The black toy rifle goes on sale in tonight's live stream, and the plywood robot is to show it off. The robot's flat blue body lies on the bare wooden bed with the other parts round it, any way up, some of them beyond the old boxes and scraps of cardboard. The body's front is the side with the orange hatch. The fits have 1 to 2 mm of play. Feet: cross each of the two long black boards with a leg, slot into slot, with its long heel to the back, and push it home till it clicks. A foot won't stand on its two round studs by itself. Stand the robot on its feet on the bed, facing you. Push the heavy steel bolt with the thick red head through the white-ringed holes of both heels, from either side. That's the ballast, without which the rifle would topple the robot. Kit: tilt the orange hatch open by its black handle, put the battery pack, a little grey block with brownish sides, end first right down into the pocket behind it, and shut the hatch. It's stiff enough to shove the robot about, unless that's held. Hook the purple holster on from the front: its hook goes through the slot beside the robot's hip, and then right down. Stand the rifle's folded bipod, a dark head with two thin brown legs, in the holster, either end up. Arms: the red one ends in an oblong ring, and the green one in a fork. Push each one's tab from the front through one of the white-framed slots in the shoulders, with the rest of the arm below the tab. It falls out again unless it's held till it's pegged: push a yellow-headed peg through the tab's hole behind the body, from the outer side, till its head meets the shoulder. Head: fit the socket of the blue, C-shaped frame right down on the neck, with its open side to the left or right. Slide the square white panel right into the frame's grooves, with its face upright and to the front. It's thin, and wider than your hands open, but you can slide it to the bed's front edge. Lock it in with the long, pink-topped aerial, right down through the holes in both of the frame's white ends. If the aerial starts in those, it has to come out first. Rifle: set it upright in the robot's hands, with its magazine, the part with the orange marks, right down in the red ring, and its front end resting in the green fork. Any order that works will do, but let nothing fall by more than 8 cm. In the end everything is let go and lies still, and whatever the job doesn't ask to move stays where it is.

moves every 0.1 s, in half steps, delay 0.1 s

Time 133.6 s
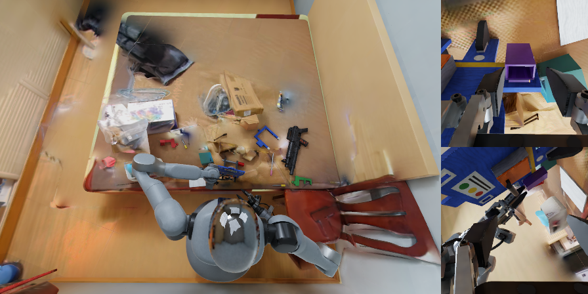C571 R536823280426507567469585458074e629743194 L490826313501597524402496519046e401727297

R599434542513490482500 L396438506
R573424581519484471500 L402464548503510497500
R548424603523480464500 L429484580506522496500
R523422620527478464500 L465514613510526498500
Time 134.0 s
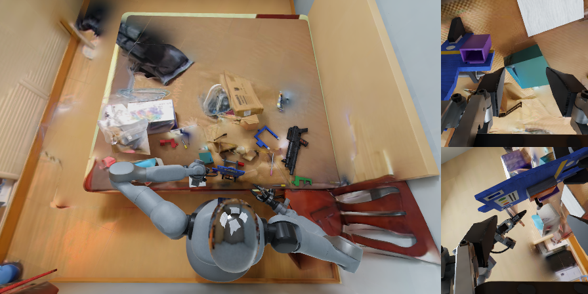C571 R554812290423514562488592464074e641726203 L473816319505597525404498527046e386716284

R512426626528476462500 L498536626511530496500
R505428627529476460500 L522548628509530495500e530524540
R504426629529478458500 L524552629510528498500e542526549
R504426629529478460500 L531552628511528496500
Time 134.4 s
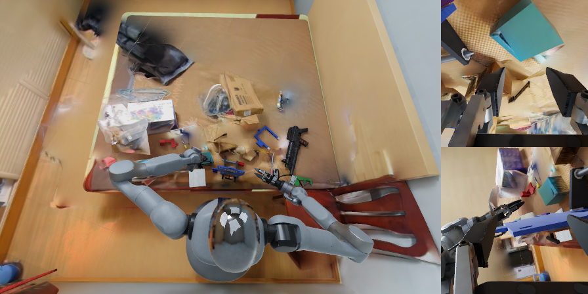C571 R557799314419527552520596481074e646719214 L475822343516594530413499549046e387716286

R504426629529476460500 L529552627509528495500
R503428635529478460500 L525556625508528497500
R503430637529480460500 L524556627510528498500
R485448612525484469500 L529554627510526498500e591506571
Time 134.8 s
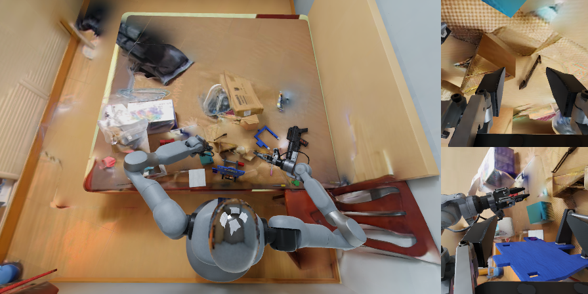C571 R557786339421543543549587505074e645727223 L485833367528591531427499568046e400720299

R471470585518488475500 L529552627510524498500e603512568
R462500540508492488500 L532546604509518500500
R463510514 L533542578506512501500
R481516503e504482519 L532534536504506502500
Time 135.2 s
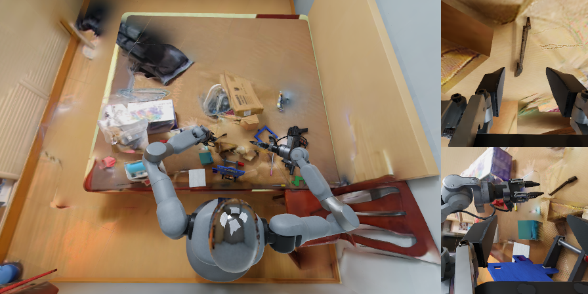C571 R551781353424549543560578518074e643730238 L495843388536588530440497580046e418723310

R495504502e511466516 L524520515
R506502501 L511508505
L508502501
L501498503
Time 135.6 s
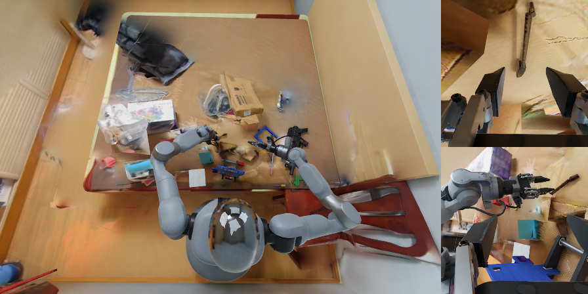C571 R550782354424549542560578518074e644728240 L500847391536588531442495581046e426727313

hold
hold
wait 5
L508514506503500499482
L515526511506500501482
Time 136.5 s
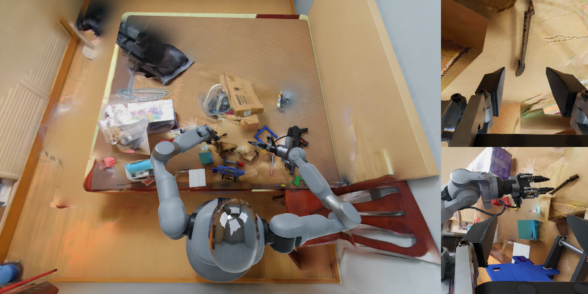C571 R550782354424549542560578518074e644728240 L500847391536588531441495581044e426727313

L521540516508502501487
L523544521508502501500
L514544522505500502500
L507542518
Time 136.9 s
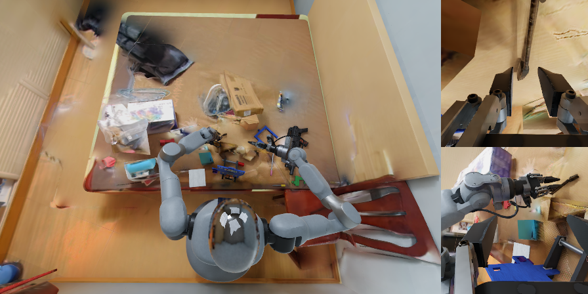C571 R550782354424549542560578518074e644728240 L505854394536586535442491581029e433733313

L503534517
L502530514
L498516510
L495506506
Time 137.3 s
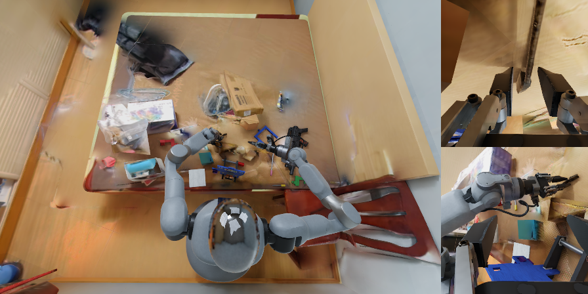C571 R550782354424549542560578518074e644728240 L508860397536586536442491581029e441738313

L496500505
hold
hold
hold
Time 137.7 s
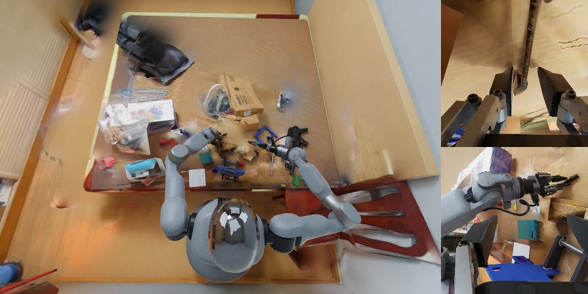C571 R550782354424549542560578518074e644728240 L507861398535586536441490580029e441739313

L501502498502502501471
L500500500500500500471
L500500500500500500483
L498500499500500500489
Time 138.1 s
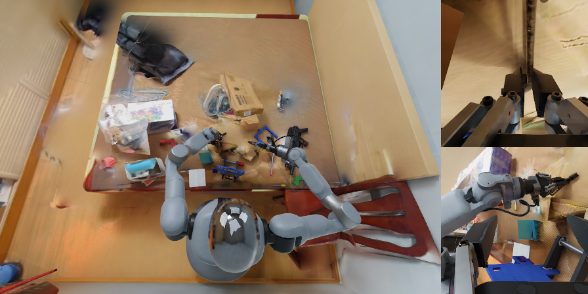C571 R550782354424549542560578518074e644728240 L507861397536586536442490581012e441739313

L498500499499500502489
L498500499499500502489
hold
hold
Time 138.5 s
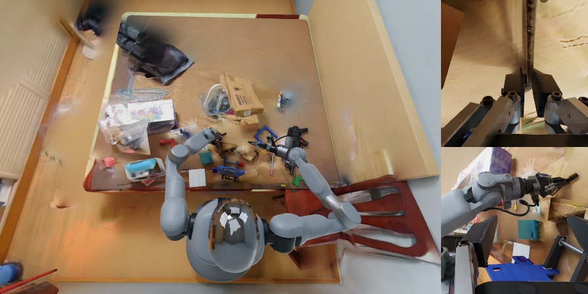C571 R550782354424549542560578518074e644728240 L507861397535586536442490581012e441739313

hold
hold
R486510507500500500465 L498486499
R474518515499500497465 L500470500
R444536528498500499475 L505440498504504495490
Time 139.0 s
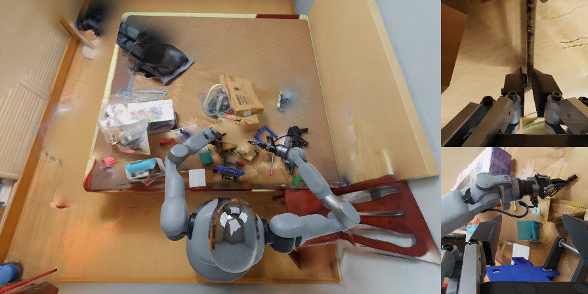C571 R549784355424549543560578518056e643729242 L506859397534587536442490581012e439737313

R427546542500500500492e466544562 L512420492507510490490
R423550540e464538565 L524410471513526480490
R434548536 L535406456521540472490
R453536527 L532410442522544470490
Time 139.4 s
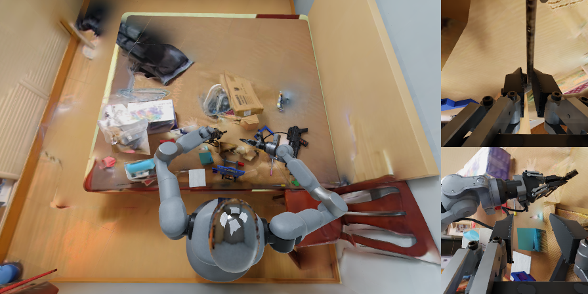C571 R535792362424549543560578518040e637737252 L508843395547580538452487587012e427729312

R468524518 L532412442523542469490e428480470
R488512512e497490523 L531408446523542469490e441488471
R494504504e505478518 L527408449523542469490
L526410452524540471490
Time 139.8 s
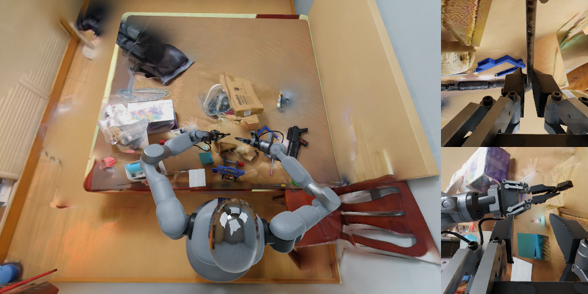C571 R529796366424549543560578518040e633740258 L514825383574561530478480595012e413724307

L523412458524538471490
L520424465520532476490
Re506478511 L513440475515526481490
Re508474512 L507458484510518487490e492522488
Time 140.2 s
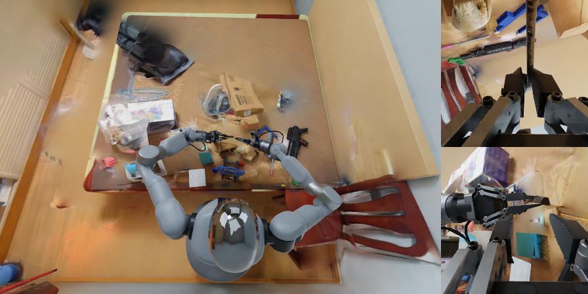C571 R529796366424549543560578517040e634738259 L519809373590541516498467595012e409723305

L503470493509512491490e491526485
L503482499505504494490
L500494504
L498496504
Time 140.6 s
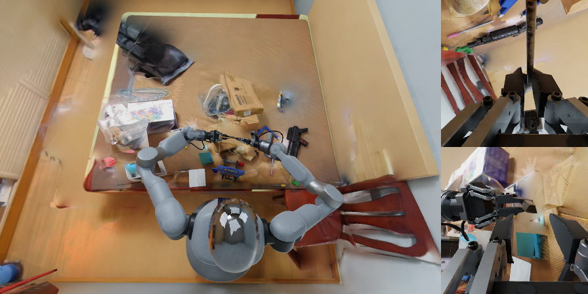C571 R529796366424550543561578518040e635735260 L520804371593536511504463593012e408726303

L499496502
L501496503
L501496503
L501496503
L501496503
L501496503
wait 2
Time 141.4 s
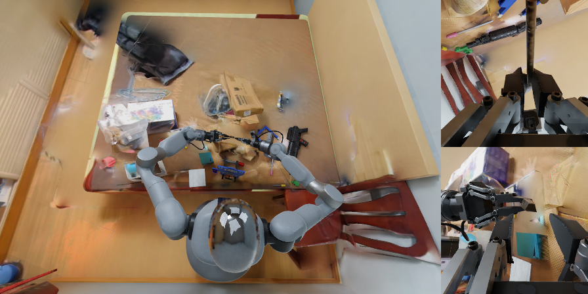C571 R529796366424550543561578518040e634736261 L520804371593536511503463593012e408726303

hold
R489512506500498500500
R475522511501496503500
R465530515
R466532518
R469526515
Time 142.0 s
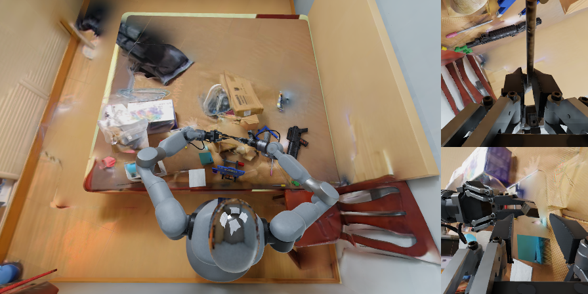C571 R524800368423548542559578519040e631738264 L520804371593536511503462593012e408726303

R474522515e483502528
R487514510e492496518
R497506503
hold
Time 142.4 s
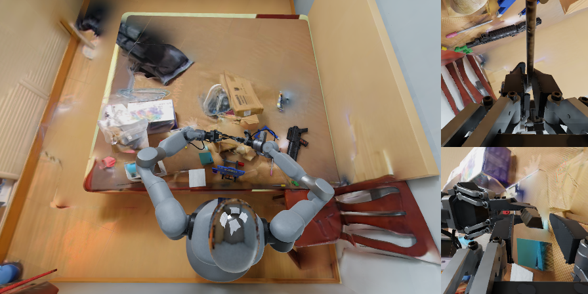C571 R519803370423548541559578519040e628740268 L520804372593536511503462593012e408726303

hold
hold
R500502500502498501461
R500500500502498501461
R500502500500500500473
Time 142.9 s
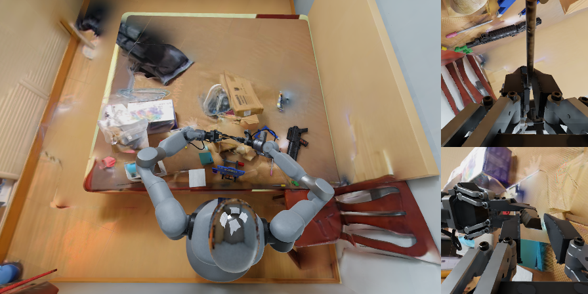C571 R519803371422547541559578520024e628740268 L520804372593536511503462593012e408726303

R503504499498502499481
R503504499498500499481
R503504499501500498481
R502504501
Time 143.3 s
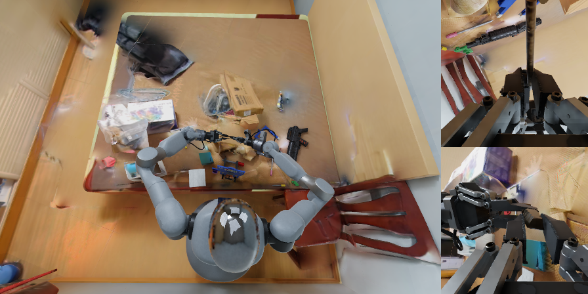C571 R519803370422547541558579520020e628740268 L520804371593536511503462593012e408726303

hold
R503504499
R503504499
R503504499
R503504499
R503504499
R503504499
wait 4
L500500500500500500514
L500500500500500500514
L500500500500500500511
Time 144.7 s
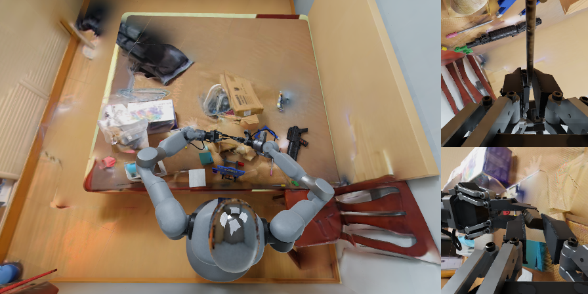C571 R520803370423548542559578520020e628740268 L520804371593536511503462593017e408726303

R493494501
R493492501
R495494502
R495494502
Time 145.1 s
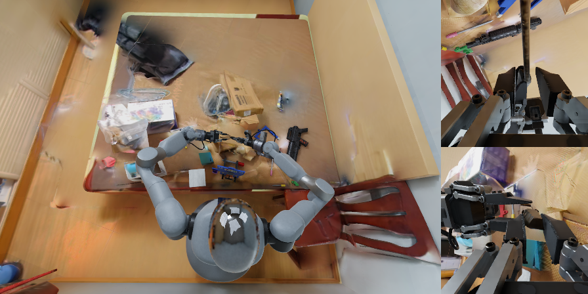C571 R520804370423549542560578520020e628740268 L520804371593536511503462593024e407726303

R495494502
R495494502
R497494503 L483494499
R497494501 L467486496
R497494501 L444478488498502504500
R497494501 L434472477497506507500e451488463
R483496488496500494490e503482512 L423470446492516523500e442468459
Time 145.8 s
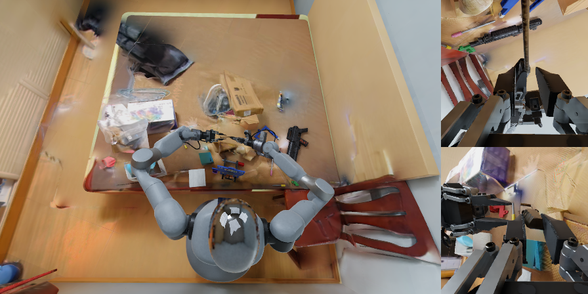C571 R520804370423548542560578520020e628739268 L511801370592538510505463593024e402722300

R470496474493498486490e503478519 L422468419488526536500
R442494448490494474490 L433460413487530538500
R425494434486494467490 L439464416488528536500
R409486420486492467490 L439476420489524535500e475462478
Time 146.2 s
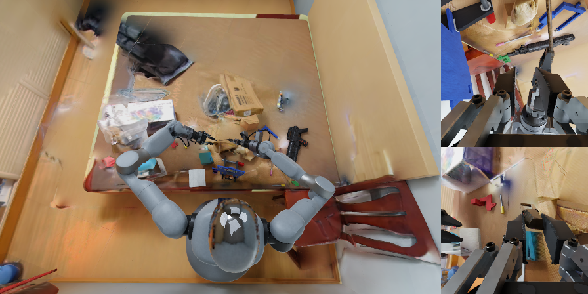C571 R515806364432563538571569513020e627737272 L494795355580559491529476593024e392713293

R416486419485494465490 L440476427491522531500e480472480
R426486416486498463490 L450476436490520526500
R430484416488500462490 L454476442492520527500
R440482408490504463490 L457484448493518525500
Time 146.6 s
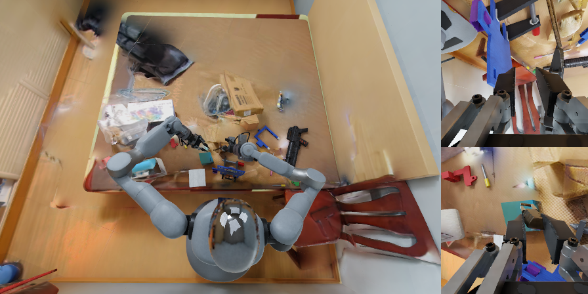C571 R501806348453583529588547506020e616737284 L482790340562574474546492588024e389706290

R449480403491508461490e402516563 L461484454493516521500
R464476390493514457490e388508564 L468490464495512515500
R472470380495520458490 L477494472497508512500
R482476393499518462490 L488498484497504507500
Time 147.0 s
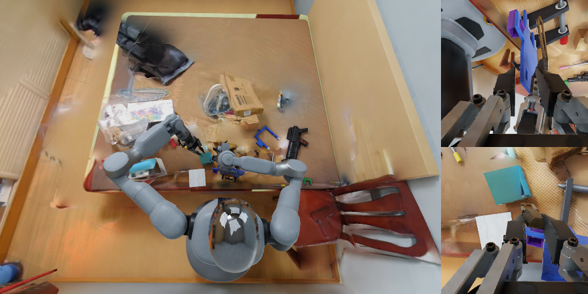C571 R494803327484595525598518492020e596736298 L475787332549580466555502583024e388701290

R494486416502516466490e372320596 L496500494e506474507
R508508462503508477490e419384549 Le508470508
R507526499504500491490 L497502501
R507524503
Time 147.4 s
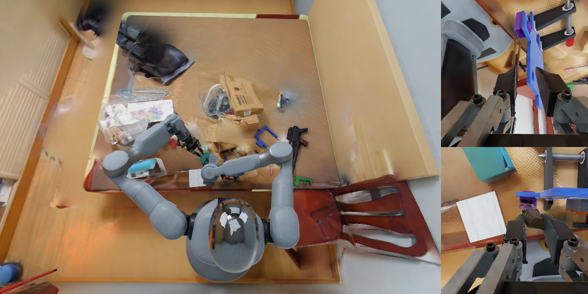C571 R492802313504597525599500483020e576713313 L474787331547581464556504583024e389697290

R501508498
hold
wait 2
R496502498506494501490
R495506498510490502490
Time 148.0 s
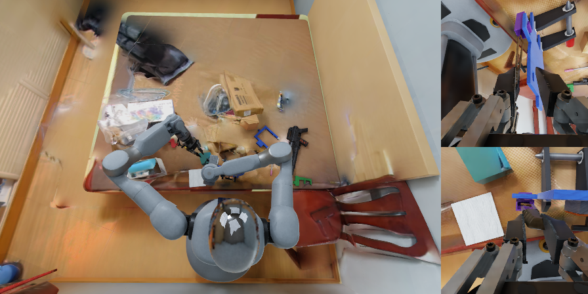C571 R493804313505596526599500483020e576714313 L473787331546581464556504583024e389697290

R496508494508488501490
R499508497504494500490e491478505
R501508498e491478505
R501508503
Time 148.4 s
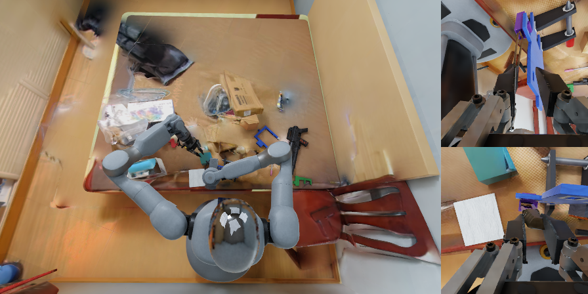C571 R492805312502595531599501489020e575712313 L473787331546581464556504583024e389697290

R502510501
R500510500
R502512501
R500500500
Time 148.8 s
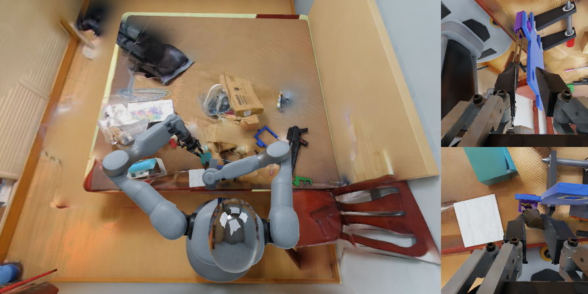C571 R492806313502595531599502489020e574712313 L473787331546581464556504583024e389697290

R500500500500500500490
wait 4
R501498498
R503496497
R503496497
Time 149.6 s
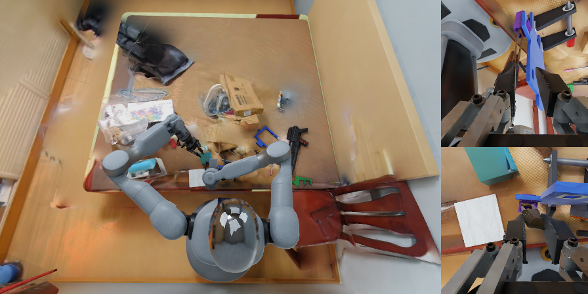C571 R492806313501595531599502489020e574712313 L473787331546581464556504583024e389697290

R503498497
R501504498
R501508498
R501510498
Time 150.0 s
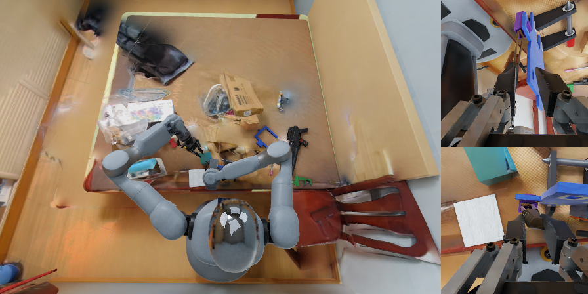C571 R492806312501595532599502489020e575712313 L473787331546581464556504583024e389697290

R503514497
R505516498
R500500500500500500490
R500500500
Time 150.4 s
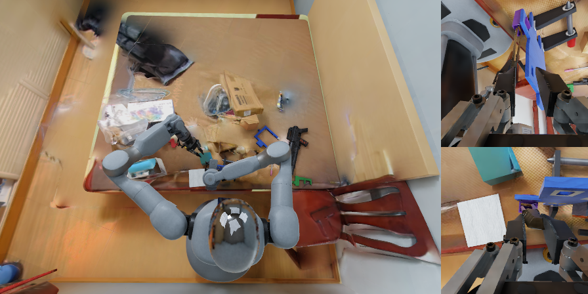C571 R491807313499595532599504490020e574712313 L473787331546581464556504583024e389697290

hold
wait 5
R504498500498498499490
R509494500497496497490
R509490500497494497490
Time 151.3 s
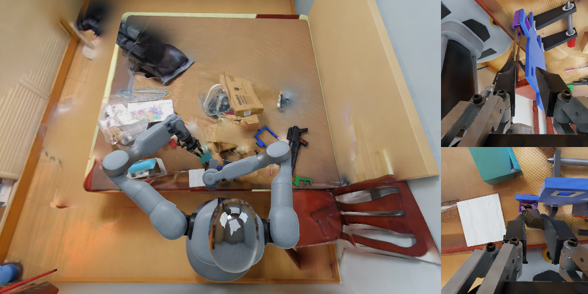C571 R491807313500595532600503491020e574712313 L473787331546581464556504583024e389697290

R509490500497494497490
R507490499497494497490
R506488501497494497490
R502490501
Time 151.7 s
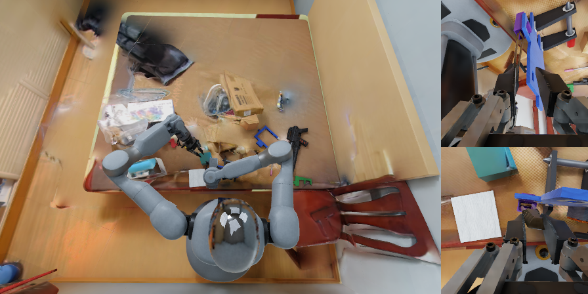C571 R493806312502596529600500495020e576710313 L473787331546581464556504583024e389697290

R499492502
R497496501
R497496501
R497496501
R497496501
R497496501
R498496499
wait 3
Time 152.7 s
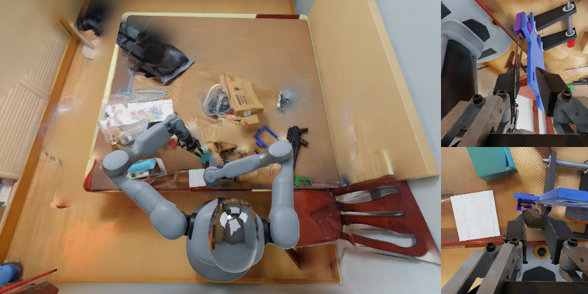C571 R493805313502596529600499496020e576710313 L473787331546581464556504583024e389697290

R497500501
R497502501
R497506501
R497510501
R500512500
R500512500
R500514500
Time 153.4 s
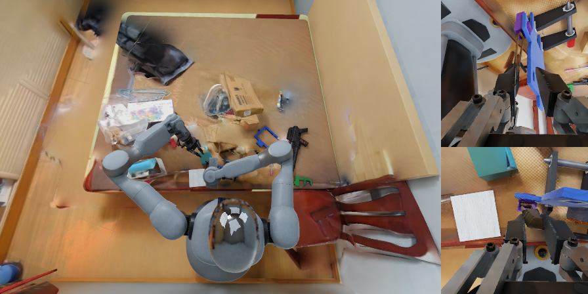C571 R493806313502596529600499496020e575710313 L473787331546581464556504583024e389697290

R500512500
R500500500
R500500500
hold
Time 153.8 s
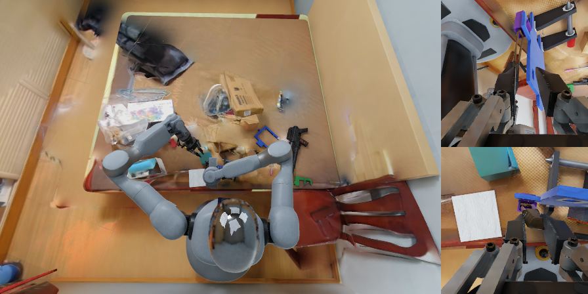C571 R492806313501596529600500496020e575711313 L473787331546581464556504583024e389697290

hold
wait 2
R500496500501502503490
R500490500501506503490
R499490497499516502490
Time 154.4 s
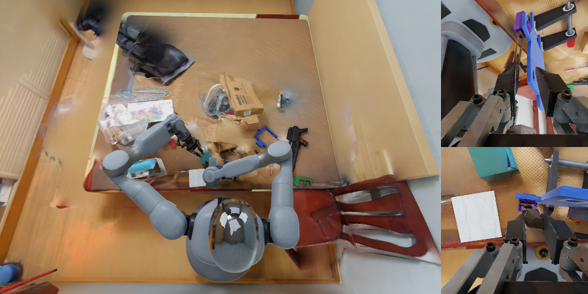C571 R492806313502596529600500495020e575711313 L473787331546581464556504583024e389697290

R499494497499524502490
R496498498498526504490
R498500499498526504490
R498500499498524504490
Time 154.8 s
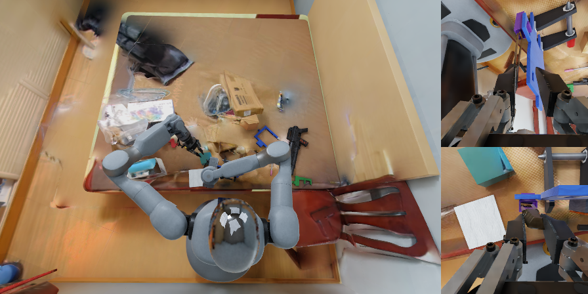C571 R492805313505596528598502478020e573712313 L473787331546581464556504583024e389697290

R499500497499520502490
R501498498499514502490
R498498499499508502490
hold
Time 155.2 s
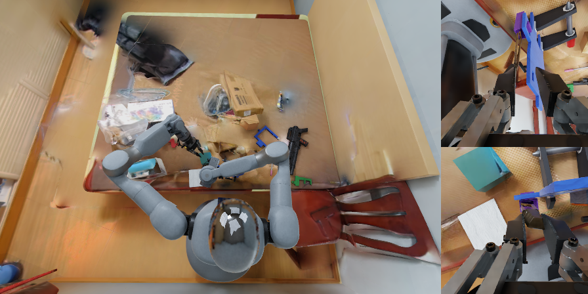C571 R492805313506596527594503466020e572713313 L473787331546581464556504583024e389697290

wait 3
R503500497
R506500496
R506502496
R503504497
